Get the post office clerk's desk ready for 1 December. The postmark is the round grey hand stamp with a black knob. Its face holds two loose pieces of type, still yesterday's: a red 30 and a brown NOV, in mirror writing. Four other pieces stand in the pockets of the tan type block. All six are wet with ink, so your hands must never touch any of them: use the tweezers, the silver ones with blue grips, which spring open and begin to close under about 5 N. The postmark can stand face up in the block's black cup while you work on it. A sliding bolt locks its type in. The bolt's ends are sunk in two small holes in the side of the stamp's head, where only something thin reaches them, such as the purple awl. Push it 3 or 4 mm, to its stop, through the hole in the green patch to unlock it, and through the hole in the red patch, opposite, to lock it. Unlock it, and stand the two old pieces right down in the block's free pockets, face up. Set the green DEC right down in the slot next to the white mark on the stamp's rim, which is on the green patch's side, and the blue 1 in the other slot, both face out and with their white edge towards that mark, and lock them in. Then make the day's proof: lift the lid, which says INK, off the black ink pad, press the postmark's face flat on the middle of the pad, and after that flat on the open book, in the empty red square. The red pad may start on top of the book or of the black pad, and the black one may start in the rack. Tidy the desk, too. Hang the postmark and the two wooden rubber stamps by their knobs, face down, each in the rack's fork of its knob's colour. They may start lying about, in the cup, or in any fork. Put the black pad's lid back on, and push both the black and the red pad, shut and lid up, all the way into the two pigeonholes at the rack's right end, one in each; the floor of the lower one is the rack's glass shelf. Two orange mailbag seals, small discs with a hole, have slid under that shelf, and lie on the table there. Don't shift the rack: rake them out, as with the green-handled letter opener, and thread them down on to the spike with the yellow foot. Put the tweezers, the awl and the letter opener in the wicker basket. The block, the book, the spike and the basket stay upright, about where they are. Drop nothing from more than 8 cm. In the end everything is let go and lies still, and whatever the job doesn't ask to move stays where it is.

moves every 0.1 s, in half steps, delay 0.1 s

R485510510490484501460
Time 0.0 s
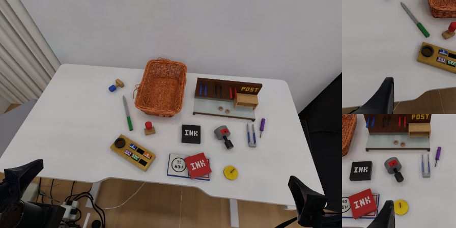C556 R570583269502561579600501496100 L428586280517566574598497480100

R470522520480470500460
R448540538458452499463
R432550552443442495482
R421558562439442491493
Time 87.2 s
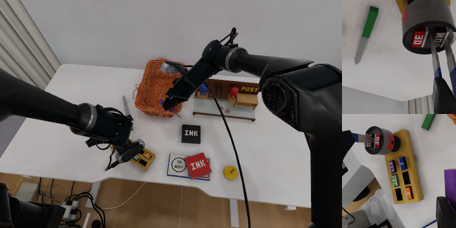C556 R498625339441579482555556563013 L450633321466582545422502437017

L500492500
L500486500
L500476500
L500466500
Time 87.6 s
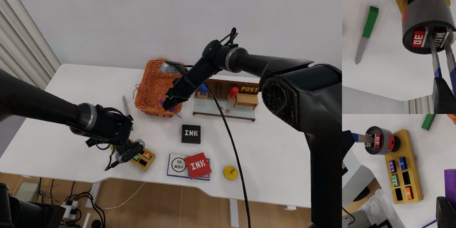C556 R498625339441579482555556563013 L450632321466582545422502438017

L508436499500494500490
L516408498500490500490
L555406487498472498490
L590418477494456499490
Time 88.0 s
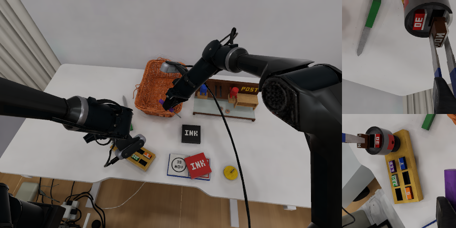C556 R498625339441579482555556563013 L453623321464582544424502435017

L599498472492452499490
L587574470490454501490
L561618475492464501490
L548624480494470499490
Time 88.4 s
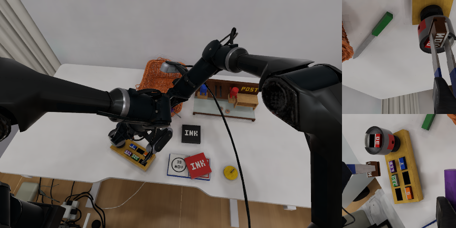C556 R498625339441579482555556563013 L469628317454583530443498418017

L533588490500482496490
L524556495504492496490
L516526498504498496490
L514510502505500495490
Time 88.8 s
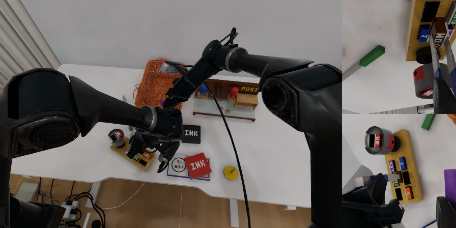C556 R498625339441579482555556563013 L472641314452583526449498414017

L511504505
L506502503
L504500504
L504498502
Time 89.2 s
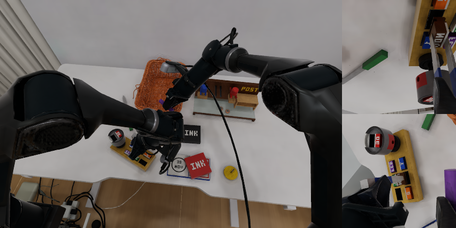C556 R498625339441579482555556563013 L473642315453584528449500414017

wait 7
L500500502
L500502502500502500490
L500504502
L500508500500504502490
L500510500
L500510500
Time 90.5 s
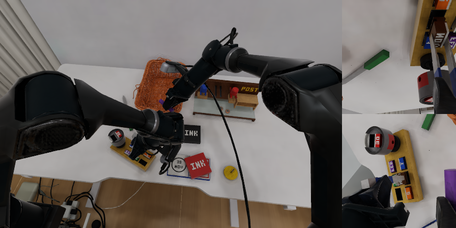C556 R498625339441579482555556563013 L473642315453583529448500415017

L500508500
L502508498
L502506498
L500506498
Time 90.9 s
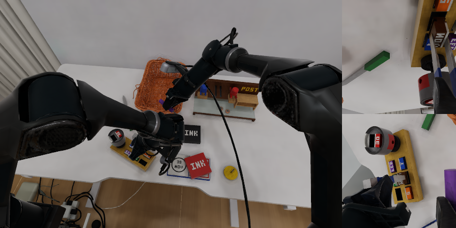C556 R498625339441579482555556563013 L473643315452583529447500415017

L500506498
L500506498502502500490
L500506498
L498506498
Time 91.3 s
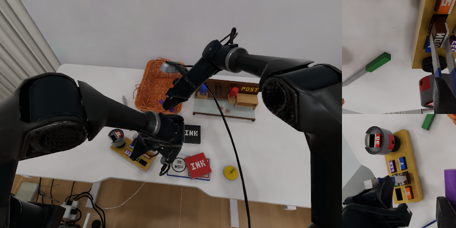C556 R498625339441579482555556563013 L474644315453583530447501415017

L496508496
L496506498
L496506498
L496508498
L498508498
L498508498
L498508498
L498508498
L498506498
L498506498
L498506498
L498506498
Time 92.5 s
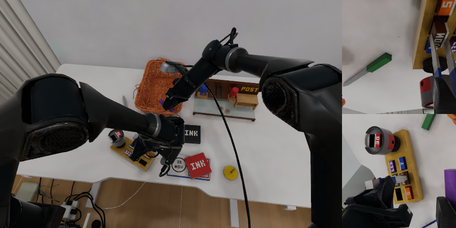C556 R498625339441579482555556563013 L473644315453583531446501416017

L498506498
L498506498
L498506498
L498506498
L498506498
L498506498
L498506498
L498498498
L498492498
L496482496500502500490
L496474496502502498490
L495466495506504497490
L497456494509506495490
L502462498509506495490
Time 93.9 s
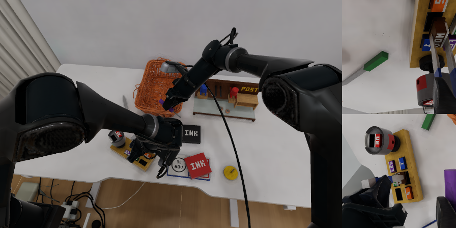C556 R498625339441579482555556563013 L471643313453582533445502417017

L506470503507504495490
L509476505505500495490
L509476505504500496490
L507478505
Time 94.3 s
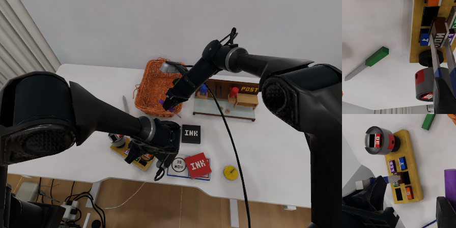C556 R498625339441579482555556563013 L471642313454582535444503417017

L507482505
L505490505
L502500504500498500490
L502504504
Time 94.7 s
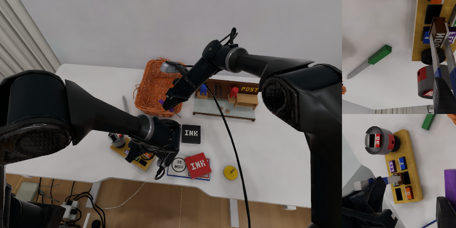C556 R498625339441579482555556563013 L472640314456582535444505418017

L502506504
L504508504498496500490
L505508505
L505506505
L505504505498496500490
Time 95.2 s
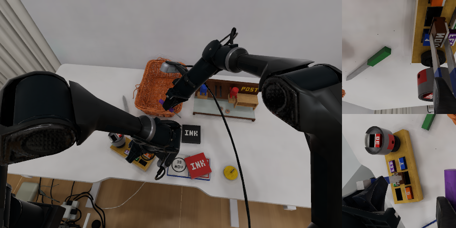C556 R498625339441579482555556563013 L472642314455582535444504417017

L506504503
L504504504
hold
hold
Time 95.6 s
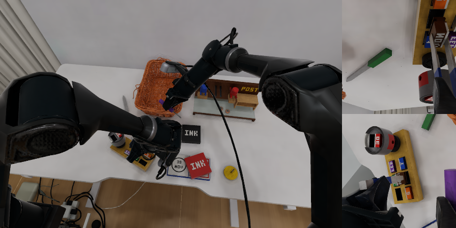C556 R498625339441579482555556563013 L472642314455582535444504417017

hold
L502500504
hold
hold
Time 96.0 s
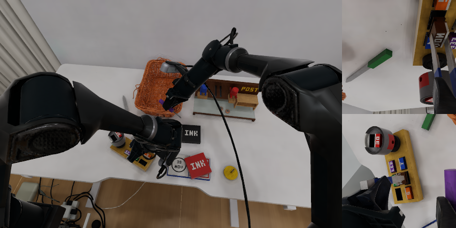C556 R498625339441579482555556563013 L473643315455583534445504417017

hold
hold
hold
hold
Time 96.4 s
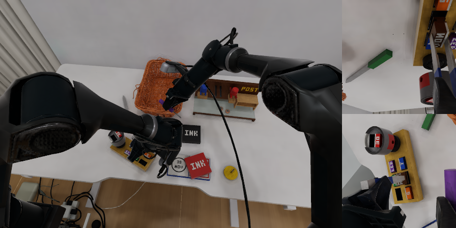C556 R498625339441579482555556563013 L473643315455583534445504416017

hold
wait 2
L500502500498500502490
L500504498
L500506498496500502490
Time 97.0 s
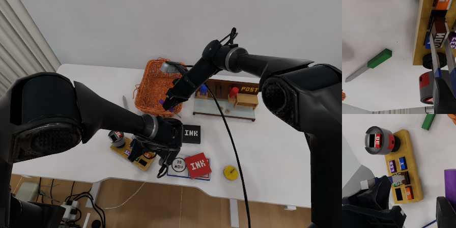C556 R498625339441579482555556563013 L473643315454582533445503416017

L500508500494498503490
L500506500
L500504500
hold
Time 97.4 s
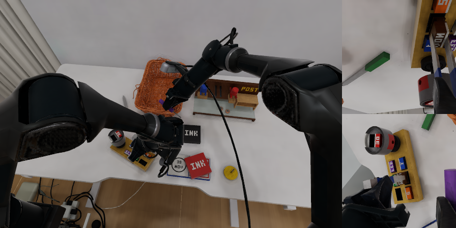C556 R498625339441579482555556563013 L472644314453583531446500416017

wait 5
L500500502
hold
L500500504
hold
L500502504
hold
